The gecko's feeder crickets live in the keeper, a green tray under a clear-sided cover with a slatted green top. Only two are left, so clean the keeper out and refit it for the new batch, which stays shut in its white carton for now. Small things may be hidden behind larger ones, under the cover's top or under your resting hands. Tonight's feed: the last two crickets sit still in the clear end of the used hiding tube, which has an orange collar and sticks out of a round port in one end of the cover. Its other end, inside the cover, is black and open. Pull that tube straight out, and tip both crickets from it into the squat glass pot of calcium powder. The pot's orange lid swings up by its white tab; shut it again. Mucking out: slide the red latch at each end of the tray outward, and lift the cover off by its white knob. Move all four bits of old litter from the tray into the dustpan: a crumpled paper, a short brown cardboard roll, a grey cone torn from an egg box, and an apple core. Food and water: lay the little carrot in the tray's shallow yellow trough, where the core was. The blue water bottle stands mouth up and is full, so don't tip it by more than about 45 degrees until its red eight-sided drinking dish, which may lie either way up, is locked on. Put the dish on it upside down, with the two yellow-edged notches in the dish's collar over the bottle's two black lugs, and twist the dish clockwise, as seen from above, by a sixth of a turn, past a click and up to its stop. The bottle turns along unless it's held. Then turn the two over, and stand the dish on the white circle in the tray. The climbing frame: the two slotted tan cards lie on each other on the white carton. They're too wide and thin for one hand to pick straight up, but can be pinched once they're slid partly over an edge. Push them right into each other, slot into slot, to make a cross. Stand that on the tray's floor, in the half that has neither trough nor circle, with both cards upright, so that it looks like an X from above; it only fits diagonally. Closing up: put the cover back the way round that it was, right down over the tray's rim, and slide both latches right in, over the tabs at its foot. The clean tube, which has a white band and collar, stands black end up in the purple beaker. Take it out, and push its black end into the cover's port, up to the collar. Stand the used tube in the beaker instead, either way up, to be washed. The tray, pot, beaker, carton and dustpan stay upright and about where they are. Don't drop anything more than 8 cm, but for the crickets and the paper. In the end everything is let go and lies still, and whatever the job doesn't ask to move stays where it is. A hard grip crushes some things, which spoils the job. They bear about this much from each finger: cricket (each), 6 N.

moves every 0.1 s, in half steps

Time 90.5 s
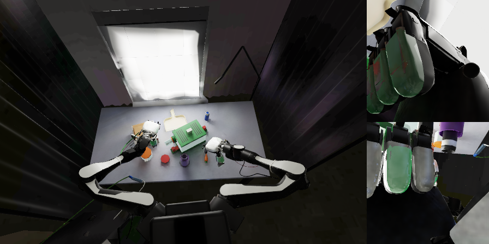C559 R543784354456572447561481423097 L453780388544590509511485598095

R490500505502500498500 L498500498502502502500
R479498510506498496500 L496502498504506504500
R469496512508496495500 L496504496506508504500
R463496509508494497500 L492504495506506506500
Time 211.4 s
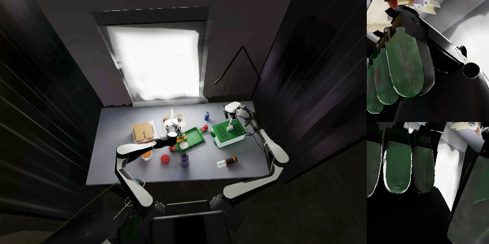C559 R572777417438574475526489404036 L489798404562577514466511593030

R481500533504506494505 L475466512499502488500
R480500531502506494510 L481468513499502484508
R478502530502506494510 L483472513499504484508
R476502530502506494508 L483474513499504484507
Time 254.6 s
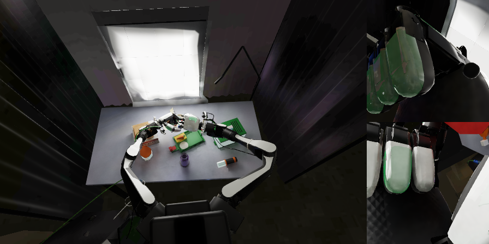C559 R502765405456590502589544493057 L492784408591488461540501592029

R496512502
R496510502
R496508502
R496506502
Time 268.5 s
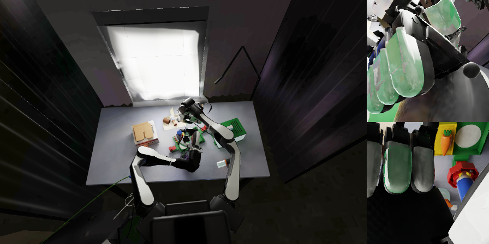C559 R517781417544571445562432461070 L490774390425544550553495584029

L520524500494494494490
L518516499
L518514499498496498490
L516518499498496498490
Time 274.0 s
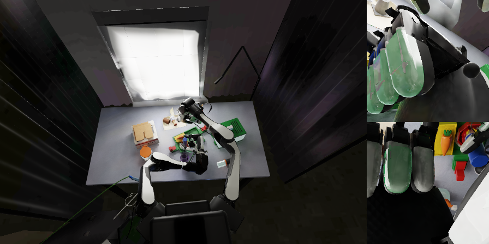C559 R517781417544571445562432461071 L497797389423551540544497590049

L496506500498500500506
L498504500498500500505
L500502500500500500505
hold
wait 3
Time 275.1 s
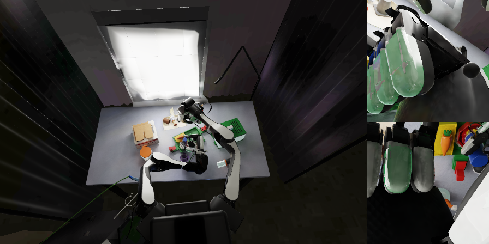C559 R517781417544571445562432461071 L497798390423551539544498590036

L506498500500500498491
L504498500
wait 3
L496496500
L490494501
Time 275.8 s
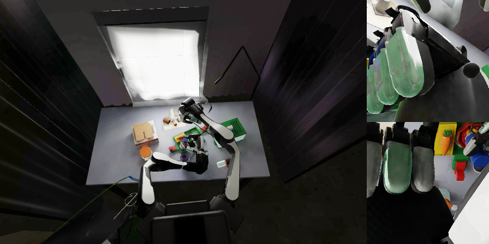C559 R517781417544571445562432461071 L497798389423551539544497590028

L488494501
L484498501
L482502501
L486502501500498502530
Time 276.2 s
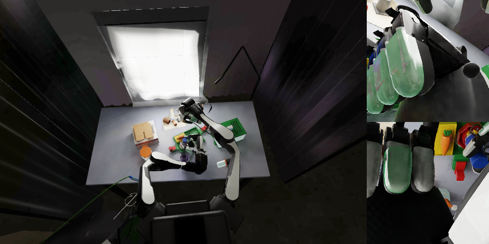C559 R517781417544571445562432461071 L496798389424552539544498590030

L488500501500498502530
L492500501500498502523
L494500502502500502514
L494500502502500500509
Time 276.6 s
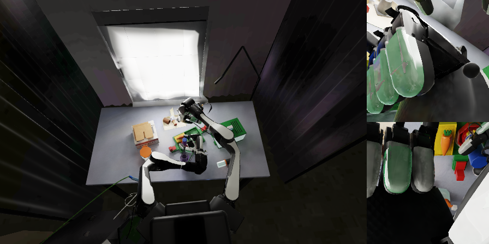C559 R517781417544571445562432461071 L496798389424552539544498590049

L494502500500500500506
L494500502500500500505
L498498502500500500505
L500500500
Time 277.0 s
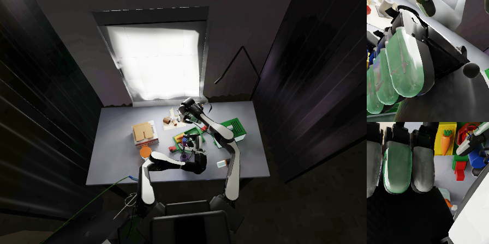C559 R517781417544571445562432461071 L495798389423551539544498590050

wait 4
R496500498500504500500 L508492497
R494500496500510502500 L519484493
R492500495498512504500 L525480492502504500500
R492500497498512504500 L531478492
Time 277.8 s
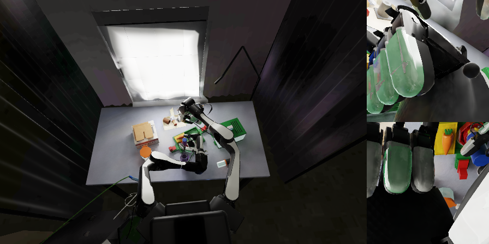C559 R517782416540571441560432458071 L497795389423550539544498590050

R490500497498512504500 L531482488
R490500497498512504500 L533480489500504498500
R492500497500508504500 L525484492
R492500497500508504500 L512482499502506498500
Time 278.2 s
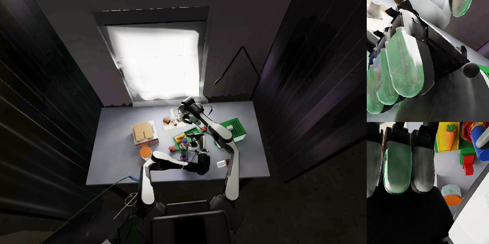C559 R516782415534570438558432455071 L501792388424550541546497589051

R492500497500510504500 L500476504502506498500
R492500497498512504500 L493470508504508500500
R492502497498512504500 L485466513506508500500
R490500495498514504500 L483468513506506500500
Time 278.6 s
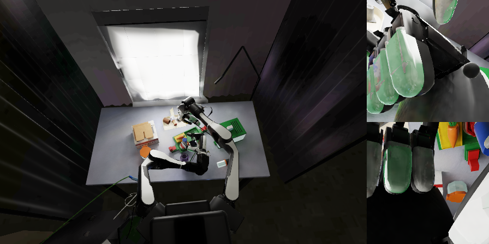C559 R515782414527570434556433451071 L501787388427550547551495586051

R490500495498512506500 L483468511504506502500
R490500497498510504500 L481468511506506502500
R492500499500512504500 L479470510506508502500
R492500499500512504500 L473474510506506504500
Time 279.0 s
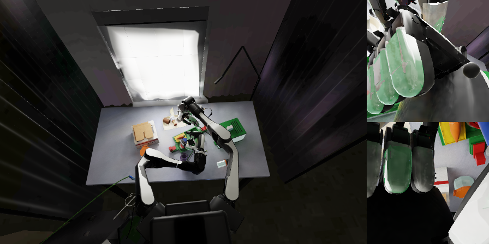C559 R514782413520570431553433448071 L498782389429547552556493583051

R492500499500510504500 L471476510506506504500
R492500497498510504500 L471474508506506504500
R492500497498510504500 L471476508504506506500
R492500497498510504500 L471476508504506506500
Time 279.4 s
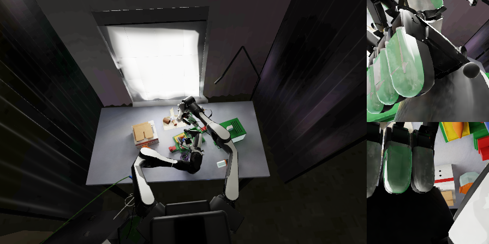C559 R513782413513569429551434445071 L495777390430543557560492580051

R494500500500506502500 L477482508504504504500
R492500497500508504500 L475484506506502504500
R492500497498510504500 L474484504505504508500
R494500498498510504500 L470482504505504510500
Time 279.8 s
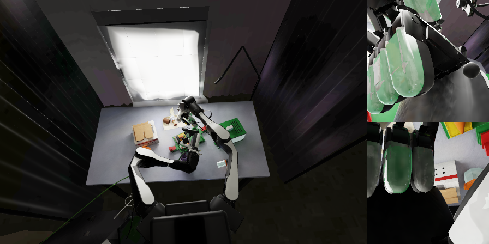C559 R512783412508568427549434443071 L491774391430539560563492578051

R494500498498512504500 L467482505505504508500
R492502497498512504500 L467480507505504508500
R492502497498512504500 L467480505505506510500
R492502497498510504500 L472484504505504508500
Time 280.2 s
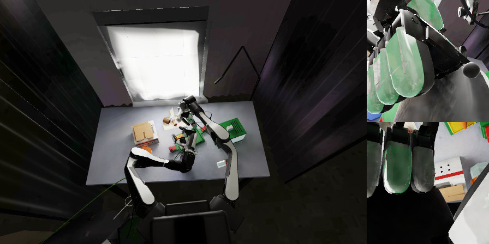C559 R511783411500567426546434440071 L487770392431533564566493575051

R492500497498510504496 L470488504505502510500
R492500497498512504500 L468488504505502512500
R490502497498514504500 L466486503505504514500
R490502497498514506500 L464486503505504516500
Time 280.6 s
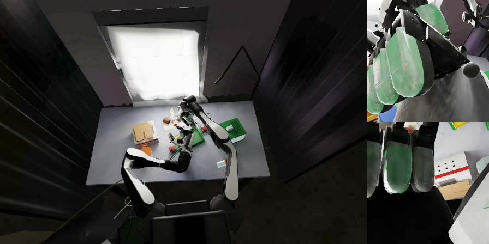C559 R510783411493566425542434438071 L483768392430526567568495573051

R490502497498514506500 L462486503507504517500
R494502498500510504500 L474490504505502510500
R496502498498512504500 L472492502503502512500
R494502500498516504500 L472492502505502516500
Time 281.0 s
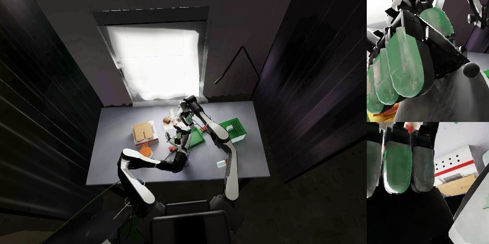C559 R508783410483564425538434435071 L478766393430516570571499571051

R492502497496518506500 L466490501507504519500
R492502497496518506500 L462492503507502519500
R496502500498512504500 L472494502503502512500
R496502500498512504492 L472498502503502516500
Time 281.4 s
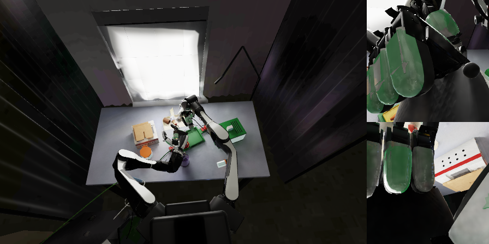C559 R507783409474561426533433433070 L473763393432506573573502568051

R492502497496518506492 L468498502504502522500
R490502497495522508494 L460500501504502526500
R494502500498516506500 L462510503498500520500
R494502500498516506495 L460514503498500524500
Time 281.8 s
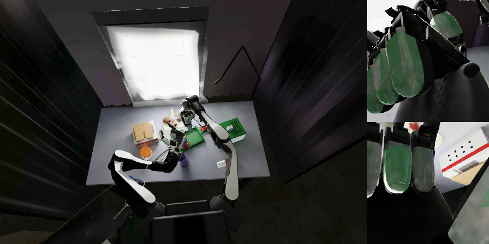C559 R505783409462558428527433431064 L469760393433495574574506567051

R492502497495522508495 L460516503500502530500
R490502497493524508500 L456516503499502534500
R488502497493526508494 L452526502497500540500
R486504497491528509494 L456534503495502542500
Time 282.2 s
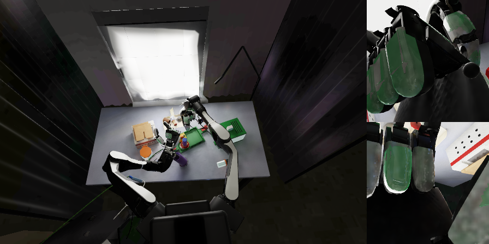C559 R502783408447552433519431431059 L462756392436477573573513567051

R490504497493520508495 L466540503491504535500
R490504499493524508494 L472542502491506535500
R488502501493528510495 L472518500499506534500
R492502501493522508500 L474504502504504526500
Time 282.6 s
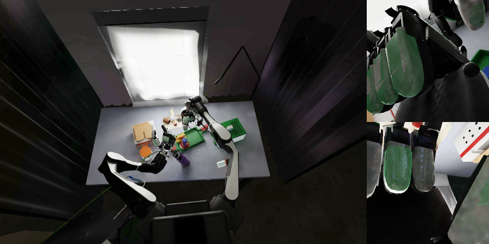C559 R500784408433546441511428432054 L459762392446468577571532563051

R492504499493524508494 L463498505506502529500
R486504501491530509494 L462496503505504535500
R492502501494520506500 L470498502504504526500
R492504501493522508494 L466498503504504528500
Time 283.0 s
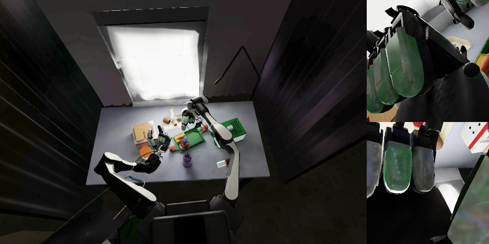C559 R498784407423540450504425434050 L454762392453458578566541562051

R484502503489530509495 L466498503505506537500
R484506503487534511492 L460502503505506542496
R482506505487534509494 L456502505505506542500
R482508505487534509494 L456500505507506543500
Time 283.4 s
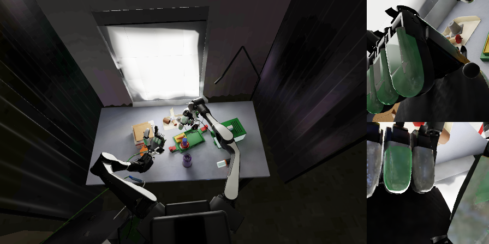C559 R493784408411530467495420441043 L449763392470446579559554560051

R480508504487534509500 L460498505507506543500
R476508504487534511500 L460500505505506542500
R475508506487534509500 L461500505505508542500
R475510506487532509500 L461500505505508540500
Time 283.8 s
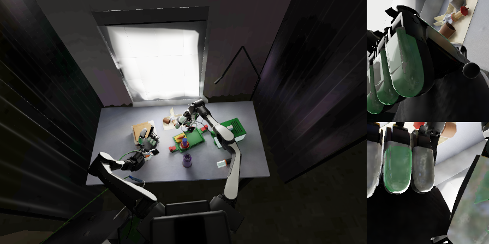C559 R488785410403521491486413452041 L444763392493437578544568559051

R474510504487528509500 L463500505505508539500
R482508501492520505500 L471498506504506528500
R480508500492518505500 L476498504502504526500
R474508502492522505500 L478500502504506528500
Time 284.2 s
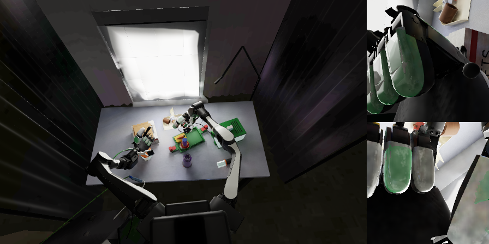C559 R484787411402516507482409461041 L440764392509436576534574558051

R476510502492520505500 L478502502502506526500
R474512498490518505500 L473500506502506526500
R470512500487522507500 L476500504504508528500
R468512500490520505500 L476500504504506528500
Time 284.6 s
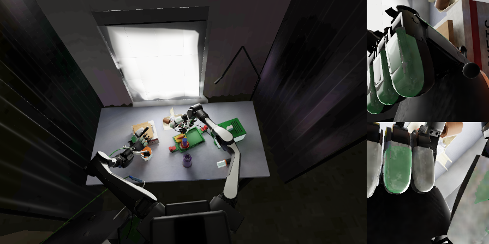C559 R480788412403514519481407470041 L437764392522438575525578557051

R470512498490520505500 L473500506502506526500
R468512498490520505500 L478500504502506526500
R468512498490520505500 L476500504504506528500
R476508496494512504500 L482498505503504518500
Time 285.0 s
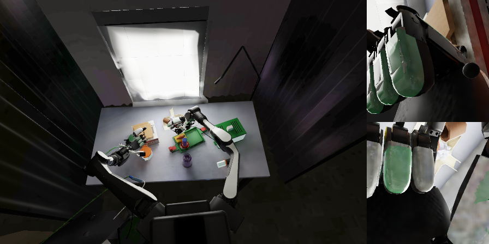C559 R475790413407513534480404481041 L434765393537442572513581558051

R474508494494510504500 L482500505503504518500
R472510498492516505500 L484502503502506520500
R468514498490518505500 L480504504502506524500
R472512494492512503500 L482500505502504520500
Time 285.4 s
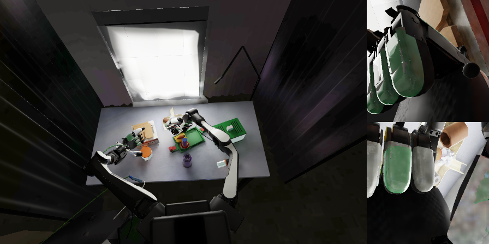C559 R470792413411513543481403489041 L432766393547447570506581558051

R472512494492512503500 L482500505503504518500
R470512498490518503500 L482500503502508520500
R470514498490520503500 L480502504502508524500
R474512496492512503500 L481500507502504520500
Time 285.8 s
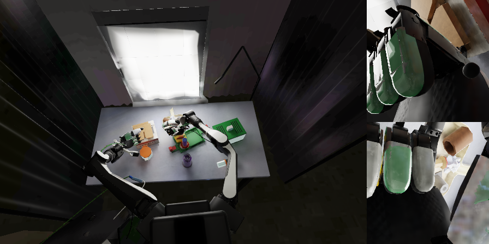C559 R465794413416514553482402497041 L429767393557453567498581559051

R484508495496504502500 L477500506502506526500
R492504497 L476504504504512532500
L469504508505512539495
L465502511507512539495
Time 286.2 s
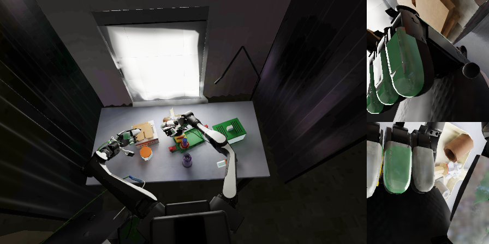C559 R463795412417514553483402499041 L426770392572466561486578560049

L467502511505512539500
L467504511505512539500
L467504511507512539500
L467504511507512537500
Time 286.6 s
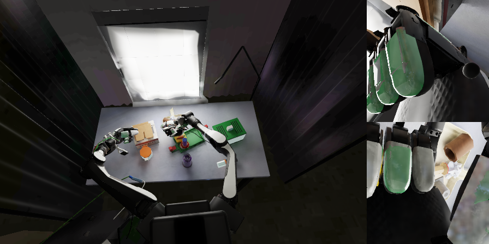C559 R463795412417514554483402499041 L422772393583483553474572564047

L469506512507512537500
L471508512507514537500
L471508514507514537500
L473510514507512537500
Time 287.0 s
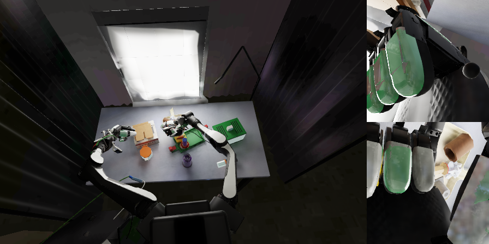C559 R463795412417514554483402499041 L416775394590507542463560570047

L475512514507512535500
L479514514507514535500
L481514515507514535500
L483514515507514535500
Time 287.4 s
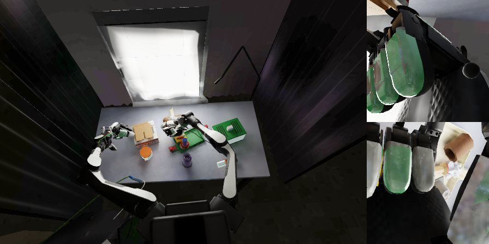C559 R463795412417514554483402499040 L412779395590529533456547577047

L487516513505514533500
L489518513505514533500
L491518515505516535500
L495518516505516533500
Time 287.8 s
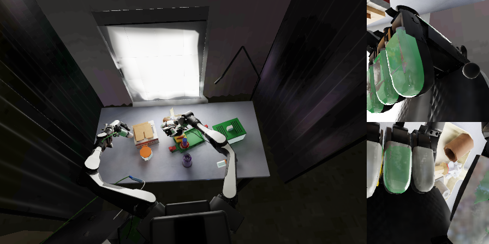C559 R463795412417514554483402499040 L407782397583550525455533583047

L501510512503510518500
L505512510503508516500
L501516508502512524500
L503514508502510520500
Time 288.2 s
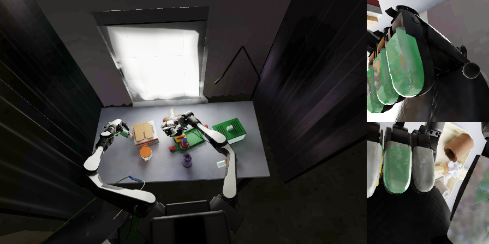C559 R463795412417514554483402499040 L406785398575562520456524587047

L505512508503510518500
L503514508502512520500
L503514508502512520500
L508510507501506510500
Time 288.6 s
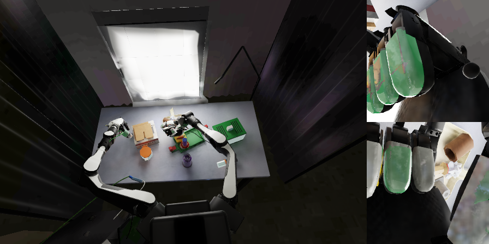C559 R463795412417514554483402499040 L405787399568572516460518590047

L508508505501506510500
L504510506501508514500
L504510506501510516500
L506512506501510516500
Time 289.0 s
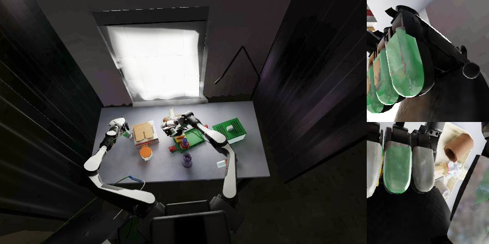C559 R463795412417514554483402499040 L405788400561578514462513592047

L508508505501506508500
L508508505501506508500
L504510504501508512500
L504510506501508516500
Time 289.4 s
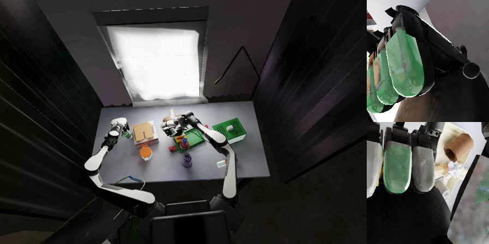C559 R463795412417514554483402499040 L404790400553584511467509594047

L508512507501508516500
L511508507501506508500
L510510505501508510500
L506510506501510514500
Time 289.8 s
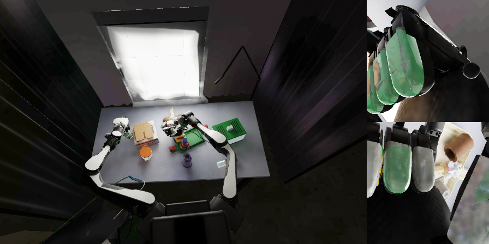C559 R463795412417514554483402499040 L404791401546588509470505595047

L506510506501510516500
L510510507501510516500
L510508505501506508500
L510506503
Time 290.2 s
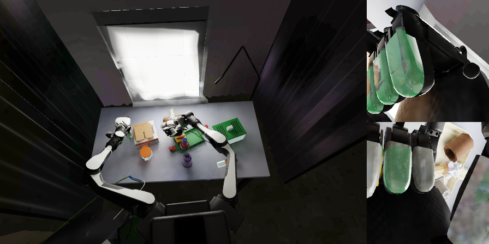C559 R463795412417514554483402499040 L405792402539592508475502597047

L506504500
hold
hold
L504502502
hold
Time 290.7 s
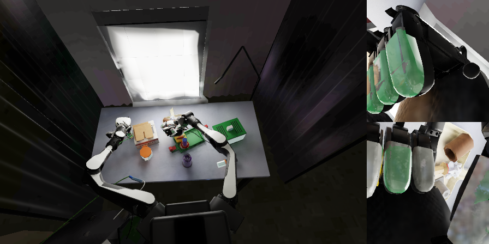C559 R463795412417514554483402499040 L405793402538592508475502597047

hold
hold
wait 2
L508512503
L516522505
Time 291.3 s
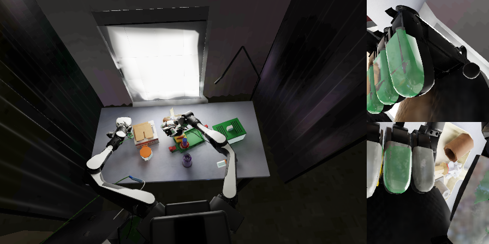C559 R463795412417514554483402499040 L406793402539592508474502597047

L527520508
L537512509
L543504511
L545500512
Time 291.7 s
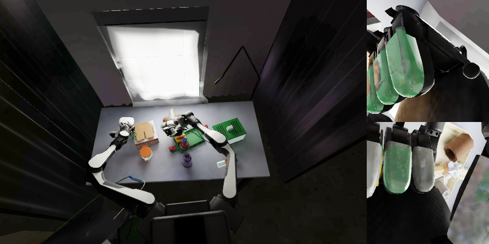C559 R463795412417514554483402499040 L409795404536593508474501597047

L533494509
L522486504
L528488500
L538494499
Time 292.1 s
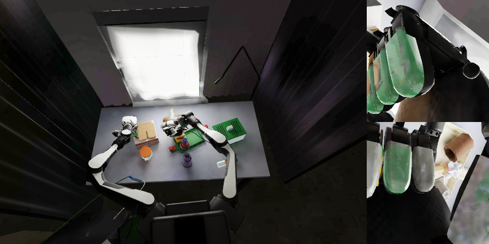C559 R463795412417514554483402499040 L414794405537592508475502597047

L534498499
L530500498
L534502497
L534502497
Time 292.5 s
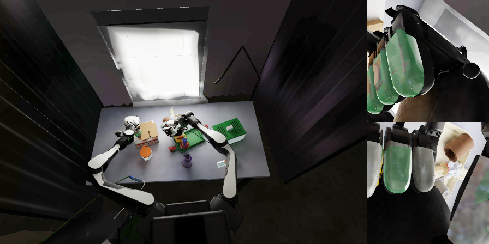C559 R463795412417514554483402499040 L419793405537592508474502597047

L526502498
L522500498
L522500498
L524502498
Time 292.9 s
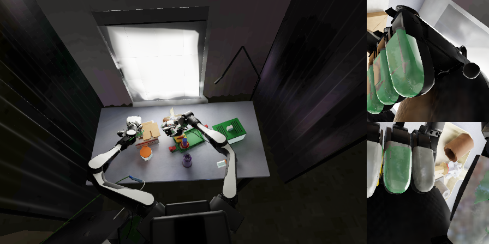C559 R463795412417514554483402499040 L422793404537592508474502597047

L524502498
L524500498
L520500498
L514502499
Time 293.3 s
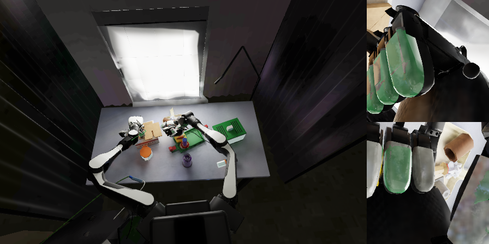C559 R463795412417514554483402499040 L425793404538592508474502597047

L508502499
L504500498
L506500498
L504500498
L504500500
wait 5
R492502499
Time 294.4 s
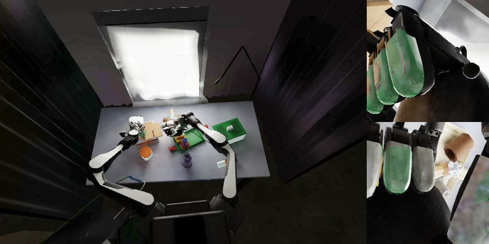C559 R464795412417514554483402499040 L425793404538592508475502597047

R482502499
R478502496
R476502494
R478502494
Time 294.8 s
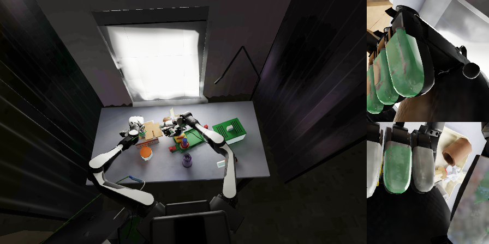C559 R461795412417514554482402499040 L425793404538592508475502597047

R482502499
R482502499
R484502497
R484502495
